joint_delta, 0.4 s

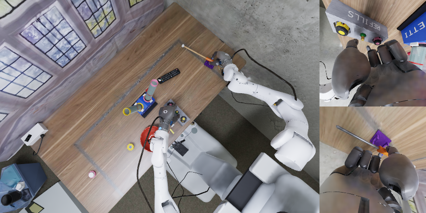R joints -68 -55 2 -118 3 -75 -2, 474 -533 63, 28 12 -95, -17 98 7, 16, tips -44 -148 234, -43 -174 233, -17 -140 135, 2 -140 134, 18 -144 125. L joints 43 29 38 -112 40 -6 -39, 415 -101 99, -17 -33 -93, 88 -48 0, 35, tips -62 142 228, -60 186 228, -28 144 137, -6 147 132, 11 152 128. Camera 395 82 1123, 11 -13 -98, -74 -68 0

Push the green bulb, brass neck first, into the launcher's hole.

R489516499506488503478484t500500500r500500500 L500500500500500500500502t500500500i500500500l500500500
